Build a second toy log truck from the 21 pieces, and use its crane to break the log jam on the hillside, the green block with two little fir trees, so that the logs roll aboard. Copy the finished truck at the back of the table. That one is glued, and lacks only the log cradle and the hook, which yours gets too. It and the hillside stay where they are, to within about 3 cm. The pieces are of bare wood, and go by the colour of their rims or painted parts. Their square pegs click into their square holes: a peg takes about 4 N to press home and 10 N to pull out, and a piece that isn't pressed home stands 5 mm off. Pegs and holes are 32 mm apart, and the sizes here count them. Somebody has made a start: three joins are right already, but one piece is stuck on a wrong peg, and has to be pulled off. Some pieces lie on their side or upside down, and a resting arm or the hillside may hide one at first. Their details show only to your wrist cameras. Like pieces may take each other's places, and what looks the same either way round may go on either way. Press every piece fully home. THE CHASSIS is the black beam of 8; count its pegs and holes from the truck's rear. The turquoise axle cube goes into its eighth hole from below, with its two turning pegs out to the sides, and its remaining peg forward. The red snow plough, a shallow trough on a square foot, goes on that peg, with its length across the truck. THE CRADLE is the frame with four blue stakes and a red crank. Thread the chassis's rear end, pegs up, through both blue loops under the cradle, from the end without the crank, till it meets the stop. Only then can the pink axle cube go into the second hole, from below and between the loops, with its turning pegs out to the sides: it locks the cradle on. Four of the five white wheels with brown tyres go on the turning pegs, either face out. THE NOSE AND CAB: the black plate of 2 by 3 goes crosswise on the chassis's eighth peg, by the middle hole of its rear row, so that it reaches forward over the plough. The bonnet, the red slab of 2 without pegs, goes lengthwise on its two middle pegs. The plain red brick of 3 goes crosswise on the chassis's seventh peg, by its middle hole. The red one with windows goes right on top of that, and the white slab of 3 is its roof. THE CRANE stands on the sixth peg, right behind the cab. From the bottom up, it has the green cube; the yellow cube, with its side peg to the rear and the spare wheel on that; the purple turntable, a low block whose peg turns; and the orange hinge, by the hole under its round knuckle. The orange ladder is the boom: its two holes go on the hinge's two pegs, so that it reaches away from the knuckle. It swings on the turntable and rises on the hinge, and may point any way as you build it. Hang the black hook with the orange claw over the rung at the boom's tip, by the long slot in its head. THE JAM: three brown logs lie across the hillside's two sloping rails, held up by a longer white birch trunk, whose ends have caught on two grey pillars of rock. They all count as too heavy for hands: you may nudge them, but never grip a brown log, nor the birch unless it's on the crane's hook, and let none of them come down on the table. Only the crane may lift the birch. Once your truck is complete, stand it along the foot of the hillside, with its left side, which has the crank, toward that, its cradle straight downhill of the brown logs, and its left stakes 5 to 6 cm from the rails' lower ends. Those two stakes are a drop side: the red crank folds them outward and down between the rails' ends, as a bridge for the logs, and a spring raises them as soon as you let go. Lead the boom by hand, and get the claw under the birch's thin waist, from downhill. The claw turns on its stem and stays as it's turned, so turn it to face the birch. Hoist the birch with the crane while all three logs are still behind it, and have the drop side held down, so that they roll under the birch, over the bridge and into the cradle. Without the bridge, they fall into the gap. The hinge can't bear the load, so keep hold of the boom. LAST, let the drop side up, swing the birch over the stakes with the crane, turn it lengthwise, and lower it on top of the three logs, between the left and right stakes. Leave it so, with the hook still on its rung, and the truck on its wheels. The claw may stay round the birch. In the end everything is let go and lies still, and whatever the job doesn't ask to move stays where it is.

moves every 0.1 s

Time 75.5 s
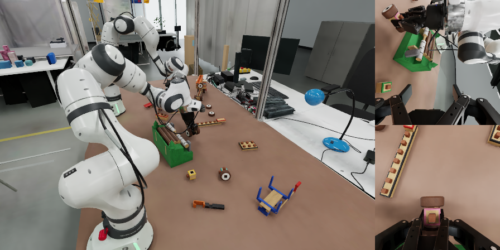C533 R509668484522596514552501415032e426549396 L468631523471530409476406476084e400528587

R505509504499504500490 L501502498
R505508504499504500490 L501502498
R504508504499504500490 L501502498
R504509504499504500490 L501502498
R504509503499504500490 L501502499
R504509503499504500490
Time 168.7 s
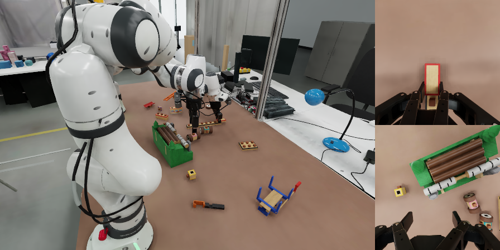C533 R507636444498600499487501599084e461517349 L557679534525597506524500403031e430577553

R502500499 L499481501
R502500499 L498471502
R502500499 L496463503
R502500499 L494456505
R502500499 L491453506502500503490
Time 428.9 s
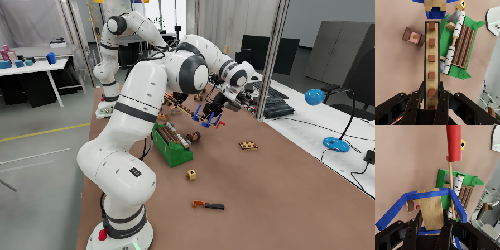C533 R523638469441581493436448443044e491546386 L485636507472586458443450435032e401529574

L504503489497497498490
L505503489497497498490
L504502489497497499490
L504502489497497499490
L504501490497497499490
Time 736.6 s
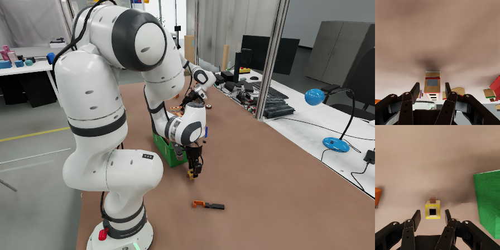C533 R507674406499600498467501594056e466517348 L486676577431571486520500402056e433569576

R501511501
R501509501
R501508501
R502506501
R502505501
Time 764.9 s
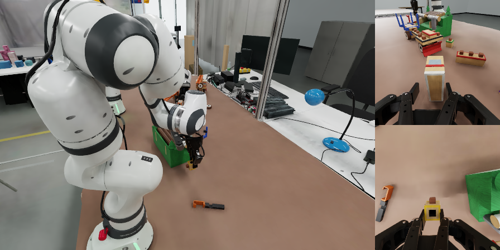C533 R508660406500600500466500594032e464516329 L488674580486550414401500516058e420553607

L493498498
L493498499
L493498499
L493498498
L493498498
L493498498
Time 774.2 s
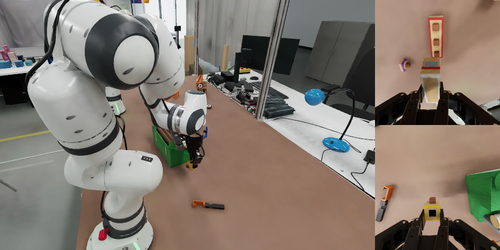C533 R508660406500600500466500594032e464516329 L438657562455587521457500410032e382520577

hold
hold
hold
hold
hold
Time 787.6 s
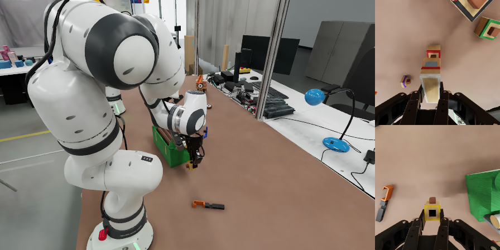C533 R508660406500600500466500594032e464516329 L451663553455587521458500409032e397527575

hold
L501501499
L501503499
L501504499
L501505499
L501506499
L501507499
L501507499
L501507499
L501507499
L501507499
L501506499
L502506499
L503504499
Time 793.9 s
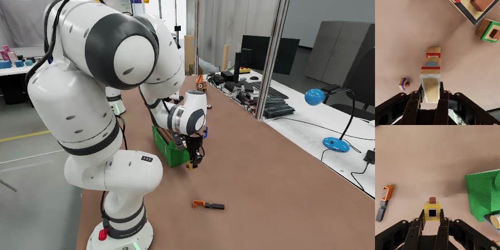C533 R508660406500600500466500594032e464516329 L451665553454587521458500409032e399528574

L500503500
L500502500
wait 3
L500502500
L500503500
L500503500
L500503500
L500503500
L500503500
L500503500
L500503500
L500503500
L500503500
L500503500
L500503500
L500503500
L500503500
L500503500
L500504500
L500506500
L500506500
L500506500
L500506500
L500506500
L500506500
L500506500
L500506499
L500506500
L500506500
L500506500
L500506500
L500506500
L500506500
L499502499
L499498499
L499495499
L499492499
L499490499
L499488499
L499488499
L498488499
L498488499
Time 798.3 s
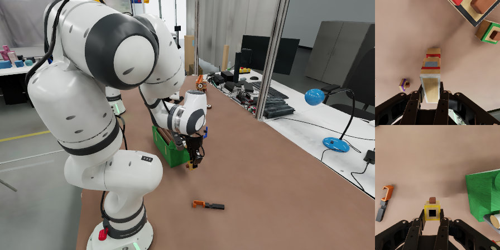C533 R508660406500600500466500594032e464516329 L452665553455587521458500409032e399528574

L497489499
L497489499
L497489499
L497489499
L497489499
L497489500
L496489500
L495491501
L495492501
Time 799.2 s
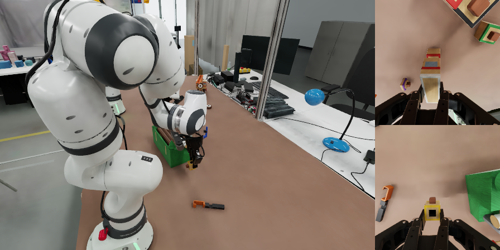C533 R508660406500600500466500594032e464516329 L452664553455587521458500409032e398528574

L495494501
L495494501
L495494501
L495494501
L495494501
L495494501
L495495500
L496496499
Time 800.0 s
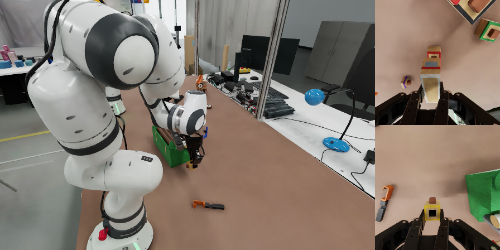C533 R508660406500600500466500594032e464516329 L452663553455587522458501409032e398527574

L497498499
L497500499
L497501498
L497501498
L497501498
L497501498
L497501499
L497501499
L497501499
L497501499
L497502499
L498504499
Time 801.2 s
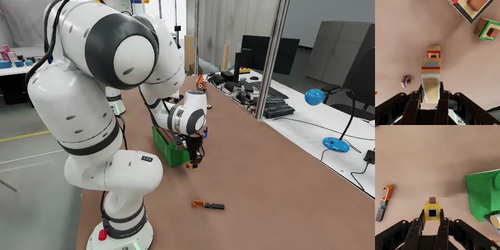C533 R508660406500600500466500594032e464516329 L451662553455587521458500409032e397527574

L499505499
L500505499
L500506499
L501506499
L501506499
L502506499
L502506499
L502506498
L502506498
L502506498
L502506498
L502506498
L502506498
L503505498
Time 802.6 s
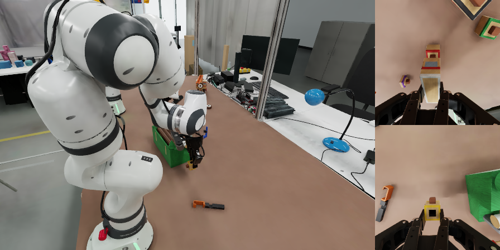C533 R508660406500600500466500594032e464516329 L450663553454586521458500409032e398527574

L503504499
L502503499
L502501500
L502501500
L502501500
L502501500
L502501500
L502501500
L502501500
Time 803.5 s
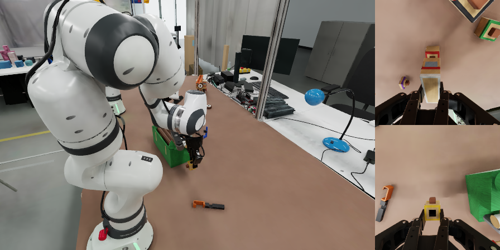C533 R508660406500600500466500594032e464516329 L451664553454586521458500409032e398527574

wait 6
L501501501
L501503500
L501503500
L501502500
hold
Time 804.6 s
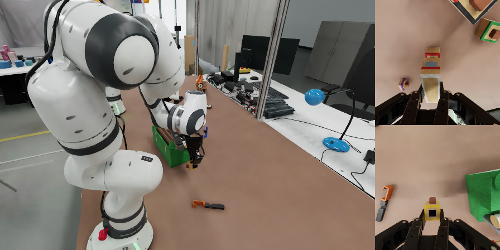C533 R508660406500600500466500594032e464516329 L451665553454587521458500409032e399528574

hold
L501501500
L501502500
L501502500
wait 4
L501501500
L501503500
L501502500
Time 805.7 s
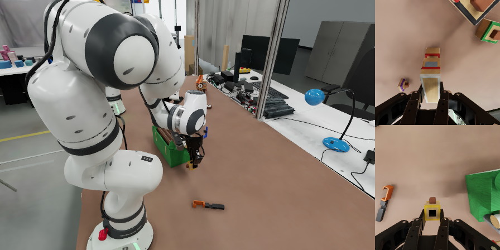C533 R508660406500600500466500594032e464516329 L451666553454587521458499409032e399528574

L501502500
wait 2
L501502500
L501503500
L501503500
L501502501
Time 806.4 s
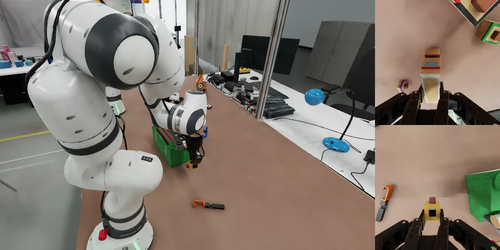C533 R508660406500600500466500594032e464516329 L451667553454587520458499409032e400528574

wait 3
L500503501
L498506501
L497509501
L496511501
L495513501
L494516501
L494516501
L495515501
L495515501
L494515501
L495515501
L495515501
L494515501
L494515501
L494515501
L494515501
L494515501
L494515501
L494515501
L494515501
L494515501
L495516501501501501490
L495517501
L495517501501501502490
L495517501502501503490
L495516501501501502490
L495516501500501500490
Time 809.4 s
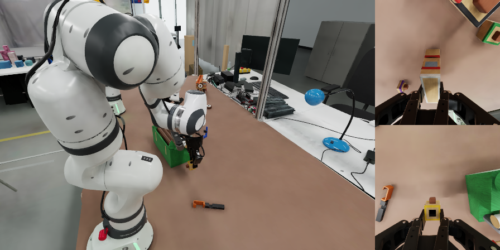C533 R508660406500600500466500594032e464516329 L451668553454586520458499409032e400529574

L494515501500501499490
L494515502499501497490
L494515501
L494514501500501499490
L494512502
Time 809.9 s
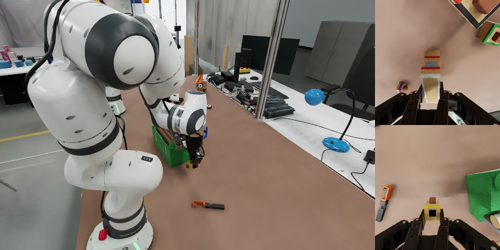C533 R508660406500600500466500594032e464516329 L451668553455587520458499409032e400529574

L494512502501501501490
L494512502
L494512502
L494512502
L494512502
L494512502
L494512502
L494512502
L494512502
L494512502
L494512502
L494512502
L494512502
L494512502
L494509502
L494506502
L494499502
L494492502
L494482502
L494472502
L494463502
L494455502
L493463501
L492472500
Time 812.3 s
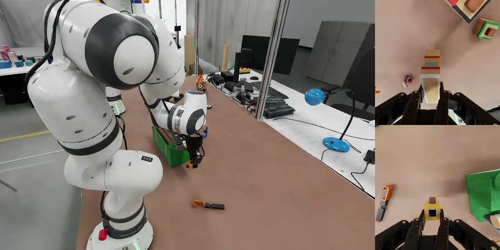C533 R508660406500600500466500594032e464516329 L452660553456587521457500410032e396526574

L490482499
L489489499
L489491499
L489491499
L489491499
L489491499
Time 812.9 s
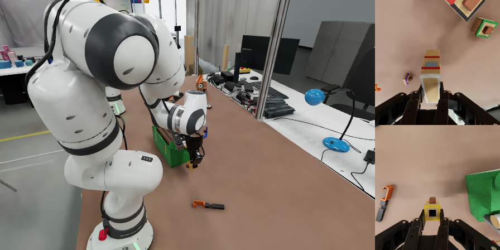C533 R508660406500600500466500594032e464516329 L451658553455587521457500410032e395525574

L491492499
L494493500
L496495500
L498498501
L499500501
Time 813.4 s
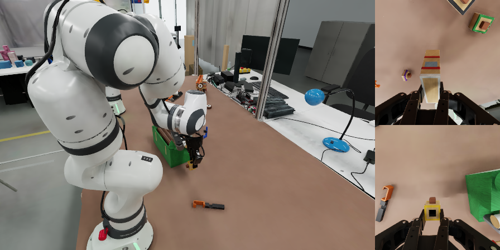C533 R508660406500600500466500594032e464516329 L450656553454586521457500410032e393525574

hold
L500502501
L500502501
L500502501
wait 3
L502501500
L502501500
L505491497500498499490
L507482493500496499490
L516466484500491498490
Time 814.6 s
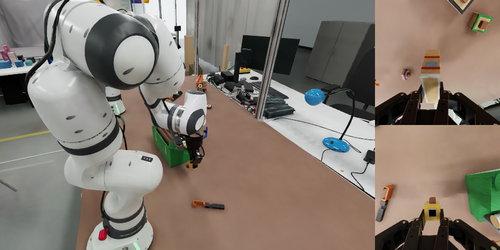C533 R508660406500600500466500594032e464516329 L450654552454586520459499409032e392524575

L523452476501486497490
L532447467502481496490
L537448462502478496490
L537458461502477497490
L536468461502478498490
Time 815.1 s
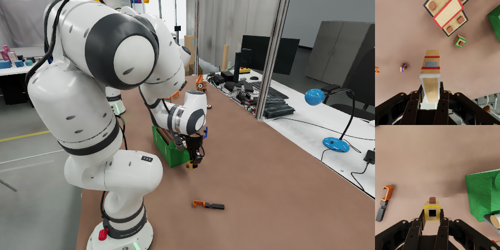C533 R508660406500600500466500594032e464516329 L458637542455589510477500403032e390523575

L532480466502481499490
L534488465502481501490
L536492463502480502490
L534496467502482502490
L536499465502481502490
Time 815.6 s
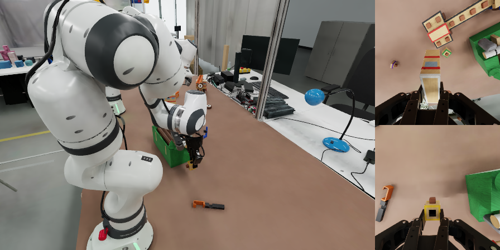C533 R508660406500600500466500594032e464516329 L469629530456590499502500400032e395526573

L538502463501480502490
L534503467501482502490
L536508466501481503490
L538513465501480504490
L536514467501482504490
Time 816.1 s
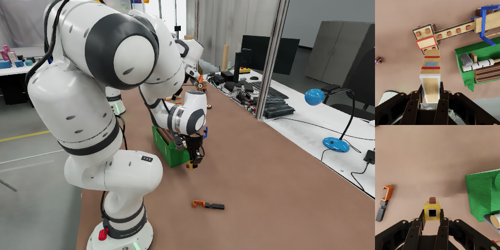C533 R508660406500600500466500594032e464516329 L478628518457589488523498403032e403531571

L537521467501482504490
L535525469501483504490
L534526471501485503490
L532526475501487502490
L529526479502489501490
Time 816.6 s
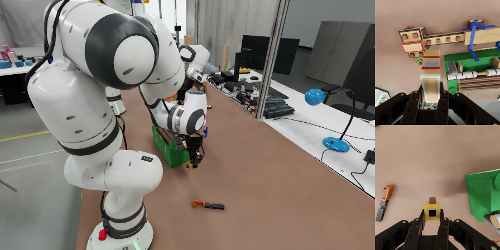C533 R508660406500600500466500594032e464516329 L485634509455587480538498407032e412539569

L525525483502491500490
L522523487502492500490
L519521489502493500490
L518520490502494499490
L516517492502495499490
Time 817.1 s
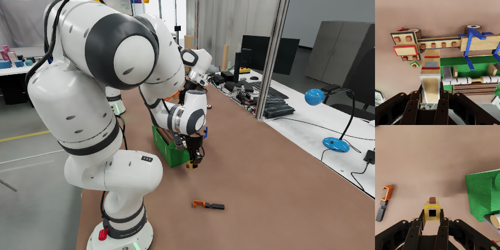C533 R508660406500600500466500594032e464516329 L488638506455586477543498410032e416543568

L516517492502495499490
L515517492502495499490
L516518492502494499490
L515517493502495499490
L514515494502495499490
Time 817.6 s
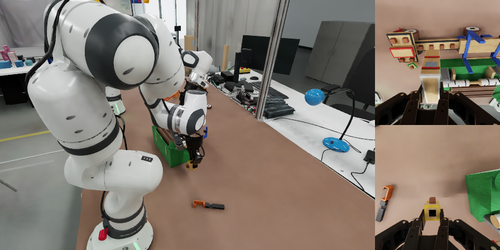C533 R508660406500600500466500594032e464516329 L489640505455586476544498410032e417544567

L513513495502496499490
L513512495502496499490
L512512496503496499490
L512512496503497499490
L512512496503497499490
L512512496503497499490
L512512496503497499490
L512512497503497499490
L511512497503497499490
L511512497503497499490
L511512497503497499490
L511512498503497499490
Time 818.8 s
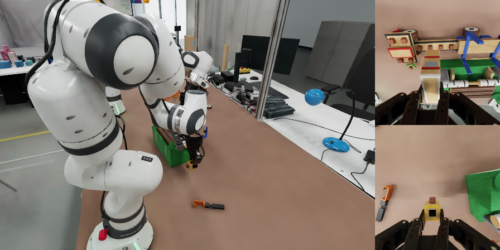C533 R508660406500600500466500594032e464516329 L490640504455586476545498411032e417545567

L511512498503497499490
L510511497502497499490
L509509497502497499490
L509508498502498499490
L509507498
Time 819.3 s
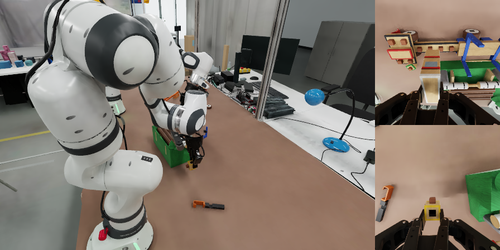C533 R508660406500600500466500594032e464516329 L491642504455586476546499411032e418545567

L508507498
L508507498
L507507499
L507507499
L507507499
L507507499
L507507499
L507507499
L507507499
L506507499
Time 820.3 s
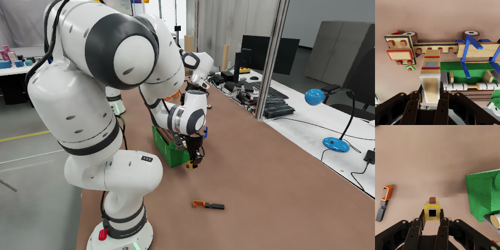C533 R508660406500600500466500594032e464516329 L492642504456587476546499411032e418546566

L505506499
L503503499
L503501500
L502500501
L502500501
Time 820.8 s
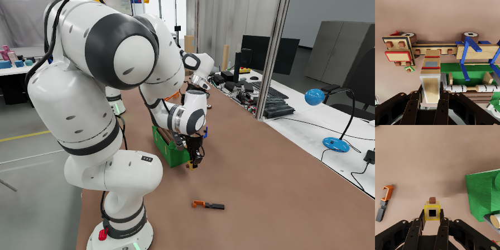C533 R508660406500600500466500594032e464516329 L493643503456587476547500412032e419547566

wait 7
L499504509
L498507517
L496510525
L493511528
L491510528
L489507525
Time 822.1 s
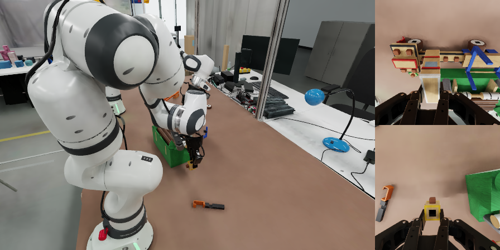C533 R508660406500600500466500594032e464516329 L494647510456587477549501413032e419547567

L489503522
L488500519
L488497515
L488497513
L489497513
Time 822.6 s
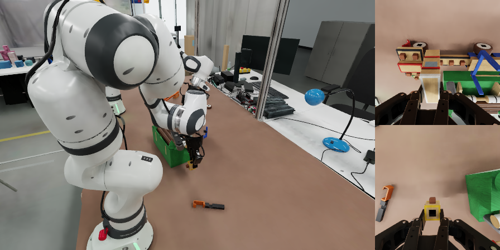C533 R508660406500600500466500594032e464516329 L493649514456587477549501413032e419546568

L489499511
L490501510
L490501509
L490501508
L491500507
